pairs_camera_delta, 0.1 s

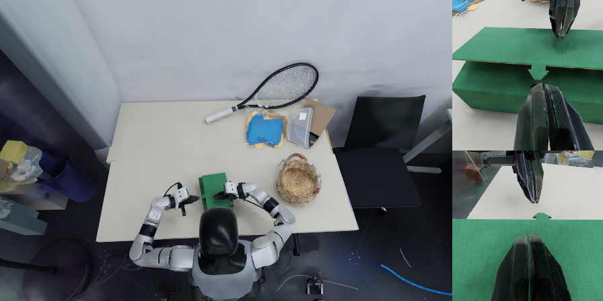R -48 210 1105, -95 25 16, -14 -86 49, 0. L -127 212 1106, 86 -6 50, 33 82 -46, 0. Camera 1174, -1 -50 -86

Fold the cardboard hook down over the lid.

R: position x=-9 y=-3 z=+3 rotation rx=+0.4 ry=+6.7 rz=-3.3 | L: position x=-3 y=-3 z=-2 rotation rx=-0.7 ry=-1.2 rz=-1.1
